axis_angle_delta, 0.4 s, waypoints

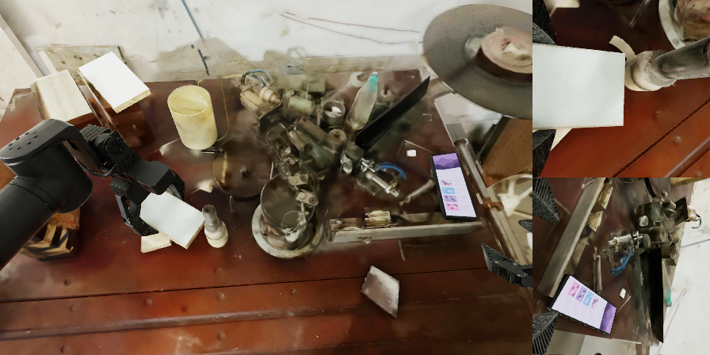R 381 -434 125, 75 31 -58, 41 -91 4, 95. L 491 225 35, -19 -29 -94, -84 55 0, 86. Camera 171 28 743, 50 -3 -86, -7 -100 0

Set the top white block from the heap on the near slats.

left position: -0.5 0.5 2.0; rotation: 0.50 0.13 -0.85 0.6; gripper: 4.4
